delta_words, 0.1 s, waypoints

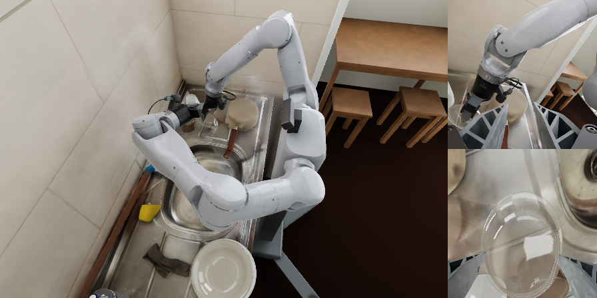R -83 927 864, -23 97 -8, -53 -19 -82, 70. L -93 666 673, 51 33 79, 84 -39 -38, 26. Camera 1024, 0 81 58, 100 0 0

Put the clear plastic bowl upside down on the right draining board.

R right 26 down 44 near 5 tipaway 6 tipright 12 close 40 L down 1 tipaway 0 close 1
